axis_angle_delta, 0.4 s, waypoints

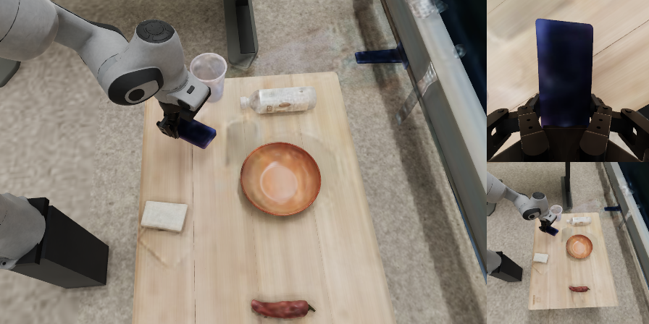R 429 234 90, -1 -1 -100, -56 -83 1, 54. Camera 558 -309 931, 3 45 -89, 100 -8 -1

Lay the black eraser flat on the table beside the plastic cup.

position: -3.9 9.2 -2.8; rotation: 0.08 0.02 -1.00 0.3; gripper: 1.5
